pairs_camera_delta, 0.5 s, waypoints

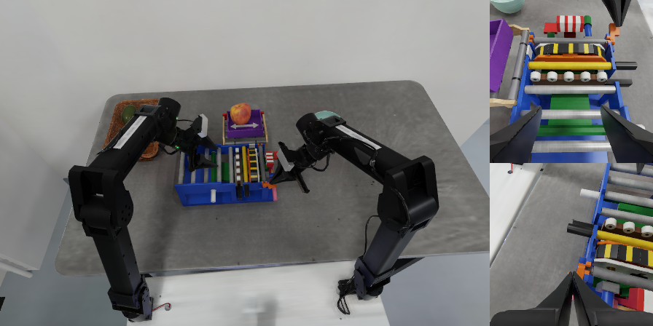R 85 54 831, -65 59 48, -31 -78 54, 0. L -94 -20 857, 72 36 59, 6 82 -57, 61. Camera 865, -1 -57 -82

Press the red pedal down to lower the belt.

R: position x=+1 y=+8 z=+12 rotation rx=-0.2 ry=+0.1 rz=+0.0 | L: position x=+0 y=+0 z=+0 rotation rx=+0.0 ry=+0.1 rz=+0.0 grip=-1
